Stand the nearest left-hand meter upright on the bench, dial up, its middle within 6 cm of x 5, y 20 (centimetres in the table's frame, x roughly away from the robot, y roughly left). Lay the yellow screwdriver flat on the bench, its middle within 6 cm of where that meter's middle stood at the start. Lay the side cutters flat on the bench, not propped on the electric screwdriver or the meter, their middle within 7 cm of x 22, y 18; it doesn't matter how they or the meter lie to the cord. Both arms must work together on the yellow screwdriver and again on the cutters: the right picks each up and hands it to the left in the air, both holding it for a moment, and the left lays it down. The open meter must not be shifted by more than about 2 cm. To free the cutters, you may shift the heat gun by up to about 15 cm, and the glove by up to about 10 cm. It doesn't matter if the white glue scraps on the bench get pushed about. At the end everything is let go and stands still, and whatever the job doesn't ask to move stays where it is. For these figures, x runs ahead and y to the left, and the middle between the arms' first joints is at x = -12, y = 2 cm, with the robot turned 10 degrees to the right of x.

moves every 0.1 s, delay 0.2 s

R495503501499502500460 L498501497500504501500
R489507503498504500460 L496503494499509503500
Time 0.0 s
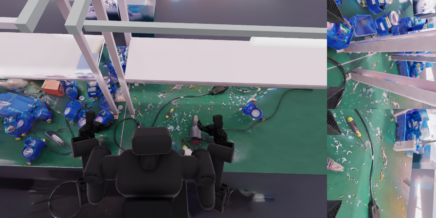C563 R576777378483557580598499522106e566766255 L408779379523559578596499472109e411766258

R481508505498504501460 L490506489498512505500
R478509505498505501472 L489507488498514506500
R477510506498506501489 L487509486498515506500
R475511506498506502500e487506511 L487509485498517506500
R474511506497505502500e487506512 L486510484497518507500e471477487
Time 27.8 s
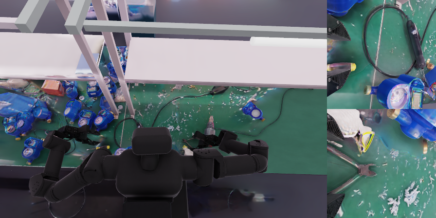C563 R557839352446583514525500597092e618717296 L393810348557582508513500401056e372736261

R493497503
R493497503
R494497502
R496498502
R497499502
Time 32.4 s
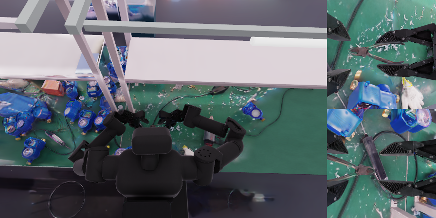C563 R495808372443582496493500600050e597732326 L479807370561579500501500400056e394760300

R490497498 L506502503
R491497499 L505502503
R491497500 L505502503
R491497500 L505503503
R492498500 L505502502
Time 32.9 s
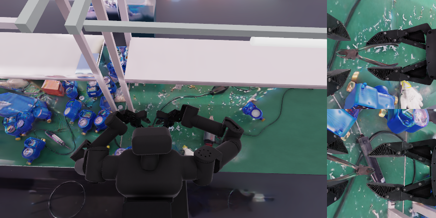C563 R492807372443582496493501600050e596733327 L481807371561579500501500400056e395760301

R495498500 L503501501
R498498500 L501501502
R499498501
R499498501
R499498501
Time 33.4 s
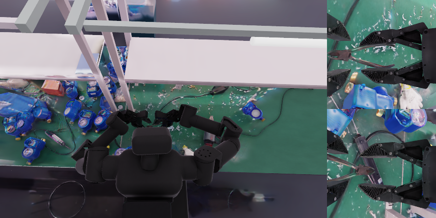C563 R490807372443582495493501600050e594733328 L482808371561579500501500400056e396761302

R499498500
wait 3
L500500500500500500460
L500500500500500500460
L500500500500500500460
L500500500500500500471
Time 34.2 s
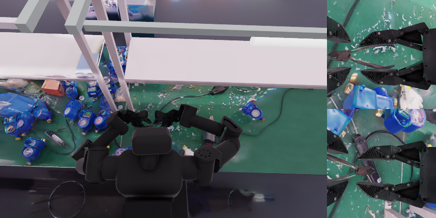C563 R490807372442582496493500600050e594733328 L482808372561579501501500400029e396761302

L500500500500500500475
L500500500500500500475
L500500500500500500475
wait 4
R500500500500499500538
R500500500500499500538
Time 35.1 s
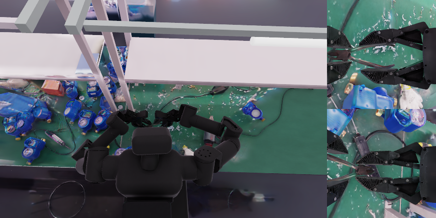C563 R490807372442582496493500600050e594733328 L482808371561579501501500400026e396761302

R500501501500500500534
R501503501500501499518
R501502501500501499505
hold
hold
